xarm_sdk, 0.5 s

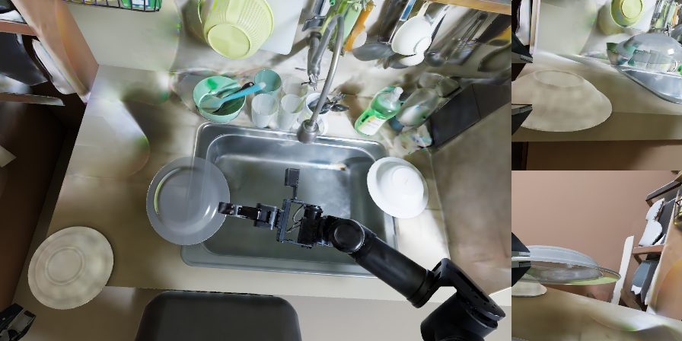R 336 6 143, 10 100 -1, 26 -3 -97, 4. L 77 423 58, 88 -40 -26, -33 -10 -94, 41. Camera 150 3 847, 38 -8 -92, 7 -99 12
right.set_servo_cartesian([336.3, 6.5, 143.3, -90.4, -15.2, -5.6])
right.set_gripper_position(30)
left.set_servo_cartesian([77.4, 423.5, 58.3, -105.7, -12.6, -110.8])
left.set_gripper_position(330)

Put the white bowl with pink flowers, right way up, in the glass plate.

right.set_servo_cartesian([336.1, 6.5, 143.1, -90.4, -15.1, -5.5])
right.set_gripper_position(0)
left.set_servo_cartesian([70.8, 432.5, 30.3, -100.1, -3.6, -117.4])
left.set_gripper_position(321)
